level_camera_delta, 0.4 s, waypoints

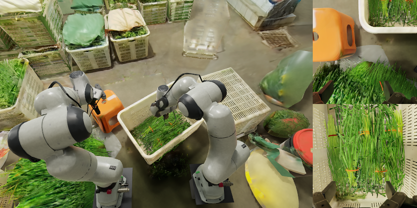R 46 1163 674, 0 100 -1, 58 -1 -81, 88. L -414 961 603, 0 100 0, 59 1 -81, 87. Camera 1144, 0 83 56, 100 0 0

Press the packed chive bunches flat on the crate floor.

R507376497500499500499 L500500500500500500501
